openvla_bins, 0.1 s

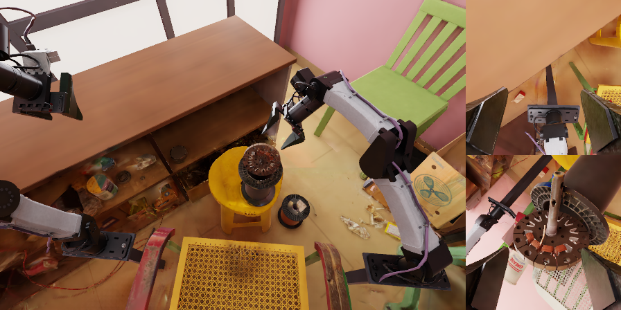R 144 -59 749, -63 54 56, 76 59 28, 86. L -461 -109 588, 8 9 99, 100 3 -9, 87. Camera 883, -4 -54 -84

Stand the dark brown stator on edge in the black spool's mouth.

131 128 127 128 128 128 255 128 128 128 128 128 128 255
